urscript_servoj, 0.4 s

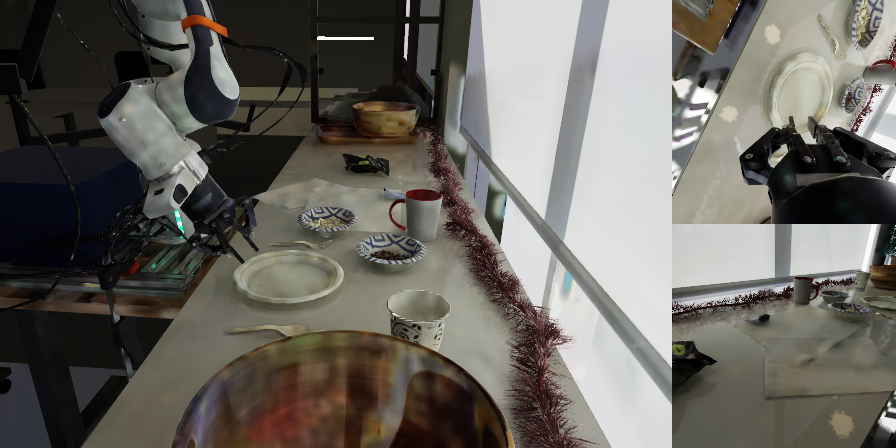R joints -58 0 -9 -148 46 133 -46, 255 -335 92, 46 27 -85, 70 48 53, 30. Camera 509 -1140 477, -10 92 -37, 99 10 0
servoj([-1.0052, -0.0016, -0.1542, -2.5854, 0.8058, 2.3200, -0.8063])
rq_move(169)

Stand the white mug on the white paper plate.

servoj([-0.8962, -0.1410, -0.0343, -2.6799, 0.7288, 2.4048, -0.5784])
